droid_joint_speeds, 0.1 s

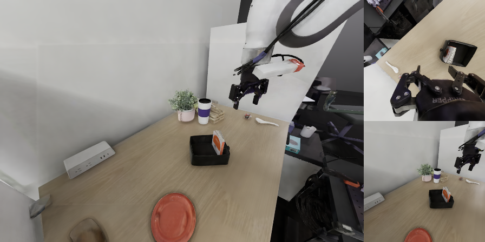R joints -3 8 5 -115 -6 121 42, 568 3 238, -5 -8 -100, 60 80 -9, 88. Camera 485 521 463, 55 -65 -53, -78 -63 -4

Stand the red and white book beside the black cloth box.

[0.10, 0.25, 0.05, 0.15, 0.07, 0.16, 0.35, 0.00]
